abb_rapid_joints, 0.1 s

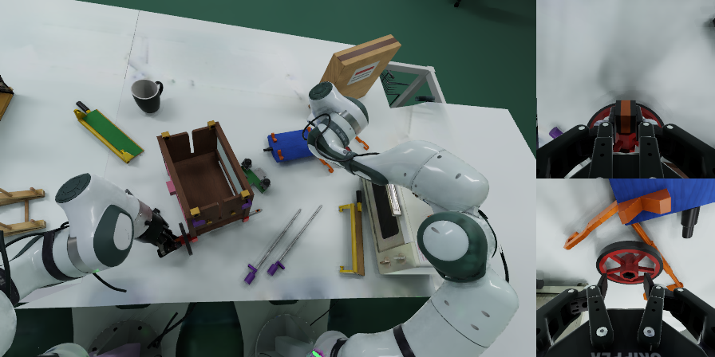R joints -30 46 48 -87 -66 97 -54, 681 -444 50, -2 -56 -83, 100 -1 -1, 51. L joints -10 -15 -25 -155 -52 138 -107, 323 121 53, -9 -43 -90, 88 39 -28, 23. Camera 150 11 868, 43 -18 -89, -2 -98 19
T_ROB_R: MoveAbsJ [-30.2,45.5,47.8,-87.4,-65.8,96.7,-53.8], vmax, fine, tool0;
T_ROB_R: g_MoveTo 51.4;
T_ROB_L: MoveAbsJ [-9.6,-14.6,-25.4,-155.1,-52.0,138.3,-106.9], vmax, fine, tool0;
T_ROB_L: g_MoveTo 22.8;

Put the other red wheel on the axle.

T_ROB_R: MoveAbsJ [-29.7,46.9,46.6,-86.9,-67.2,98.0,-53.5], vmax, fine, tool0;
T_ROB_R: g_MoveTo 52.2;
T_ROB_L: MoveAbsJ [-9.6,-14.3,-25.4,-156.3,-51.9,138.9,-105.8], vmax, fine, tool0;
T_ROB_L: g_MoveTo 0.4;
